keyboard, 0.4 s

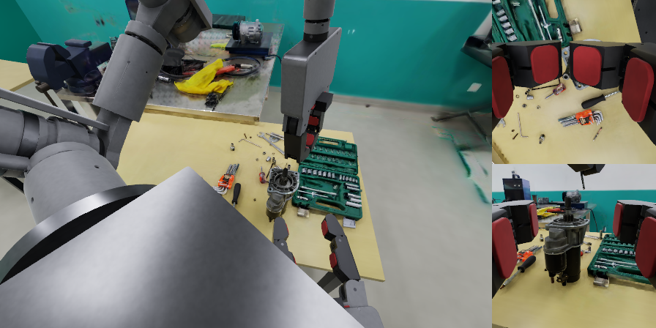R 138 483 234, -6 -4 100, 100 1 6, 106. L 151 420 406, 10 99 -5, -59 2 -81, 2. Base. Head 46 48. Camera 690, 0 75 67, 100 0 0

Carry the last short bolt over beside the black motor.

R> x1 L> d2 f4 s8 x2
